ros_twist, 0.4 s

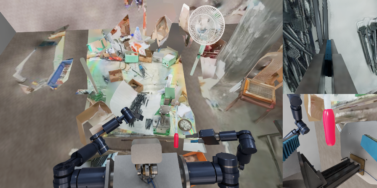R 213 -301 332, 13 84 -53, -9 -52 -85, 91. L 524 37 37, 23 -31 -92, -47 -87 17, 0. Camera -84 15 1323, 56 -1 -83, -5 -100 -2

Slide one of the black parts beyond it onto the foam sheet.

right_twist: {linear: {x: 0.000, y: 0.000, z: 0.000}, angular: {x: 0.00, y: 0.00, z: 0.00}}
right_gripper: {position: 0.092}
left_twist: {linear: {x: 0.005, y: 0.008, z: -0.019}, angular: {x: 0.00, y: 0.00, z: 0.00}}
left_gripper: {position: 0.000}
